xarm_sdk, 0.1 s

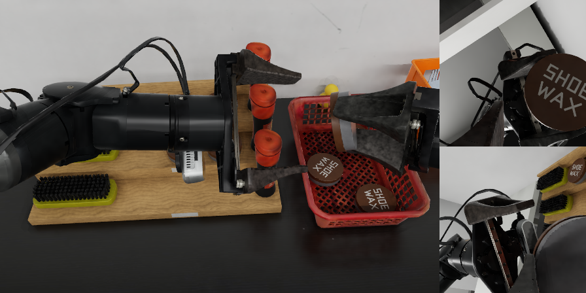R 280 -103 278, 51 84 -21, 21 -36 -91, 65. L 282 -38 280, 11 -98 -19, 84 -1 55, 94. Camera 0 34 569, 66 2 -75, -3 -100 -4
right.set_servo_cartesian([279.6, -103.4, 278.4, -103.2, -21.2, -26.3])
right.set_gripper_position(557)
left.set_servo_cartesian([281.5, -37.7, 280.3, 108.9, 54.8, 22.2])
left.set_gripper_position(805)

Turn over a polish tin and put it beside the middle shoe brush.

right.set_servo_cartesian([274.0, -101.2, 285.5, -101.6, -20.5, -26.8])
right.set_gripper_position(497)
left.set_servo_cartesian([281.6, -37.6, 280.4, 109.0, 54.9, 22.2])
left.set_gripper_position(810)
